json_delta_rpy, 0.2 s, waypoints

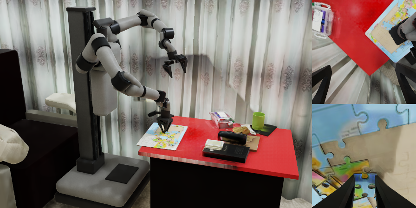R 359 26 16, 0 -1 -100, 18 98 -1, 26. L 398 137 341, 31 -2 -95, -67 -71 -21, 89. Camera 914 -1656 830, -32 88 -34, 94 34 0

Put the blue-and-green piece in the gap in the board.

{"right": {"position": {"x": -0.1, "y": 0.0, "z": 0.0}, "grip": 0.23}}
